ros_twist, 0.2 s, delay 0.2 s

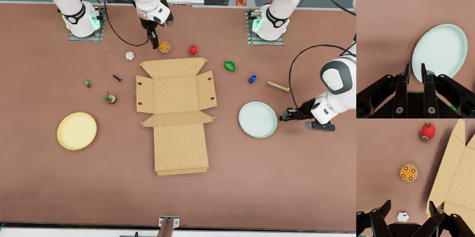R 170 -112 123, -2 -2 -100, 94 35 -2, 89. L 543 508 69, -1 -35 -94, -1 -94 35, 25. Camera 838 29 927, -32 -1 -95, -2 100 0

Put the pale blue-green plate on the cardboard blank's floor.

right_twist: {linear: {x: -0.032, y: 0.046, z: -0.033}, angular: {x: 0.03, y: -0.04, z: 0.19}}
right_gripper: {position: 0.089}
left_twist: {linear: {x: 0.000, y: 0.000, z: 0.000}, angular: {x: 0.00, y: 0.00, z: 0.00}}
left_gripper: {position: 0.025}
